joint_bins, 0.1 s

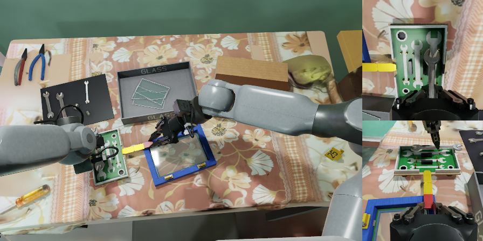R joints 29 60 -83 90 60 -16 -41, 425 117 39, -16 65 -74, 97 24 0, 20. L joints -83 -66 148 -123 7 -2 21, 413 295 57, 27 8 -96, -26 96 1, 12. Camera 117 26 916, 41 -1 -91, -4 -100 0

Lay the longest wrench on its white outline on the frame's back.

128 128 128 128 128 128 128 0 128 128 129 125 128 130 128 0
